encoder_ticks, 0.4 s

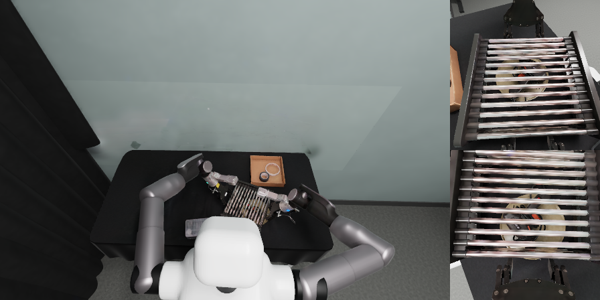R joints 70 66 -91 -105 42 39 36, 394 -209 82, 15 38 -91, 93 -37 0, 60. L joints -84 12 120 -47 -57 -10 -63, 475 4 60, -23 -58 -78, -93 36 0, 59. Camera -125 4 1234, 63 2 -78, 4 -100 1
2850,2802,1010,853,2522,2489,2462,60,1097,2185,3414,1517,1405,1937,1331,59

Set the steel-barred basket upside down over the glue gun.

2848,2785,1014,857,2527,2494,2455,60,1083,2174,3445,1502,1375,1937,1347,60
